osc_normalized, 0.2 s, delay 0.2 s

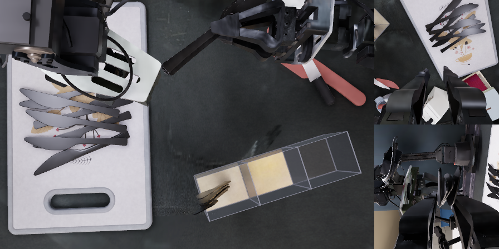R 30 -49 222, 13 99 0, -1 0 -100, 14. L -31 93 201, 0 -1 -100, 38 92 -1, 20. Camera -116 -2 709, 7 -2 -100, 0 -100 2

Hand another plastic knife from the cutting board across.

[0.000, 0.000, 0.000, 0.000, 0.000, 0.000, 1.00, -0.009, 0.033, -0.135, -0.002, 0.000, 0.150, 0.36]
